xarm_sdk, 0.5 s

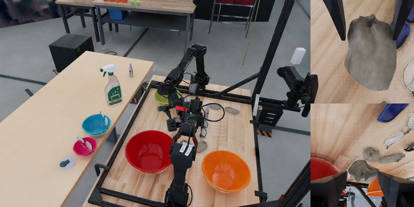R 98 -19 113, -32 55 -77, -87 -49 1, 54. L 58 48 157, 36 -62 -70, -87 -49 -1, 79. Camera -33 887 981, 21 -74 -64, -96 -27 0
right.set_servo_cartesian([97.6, -19.1, 113.3, 179.2, 39.3, -61.2])
right.set_gripper_position(572)
left.set_servo_cartesian([58.1, 48.1, 157.2, -179.3, -45.4, -61.0])
left.set_gripper_position(847)

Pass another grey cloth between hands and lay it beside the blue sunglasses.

right.set_servo_cartesian([97.6, -18.6, 113.8, 179.2, 39.4, -61.1])
right.set_gripper_position(504)
left.set_servo_cartesian([64.4, 38.3, 144.5, -179.2, -45.4, -61.1])
left.set_gripper_position(846)
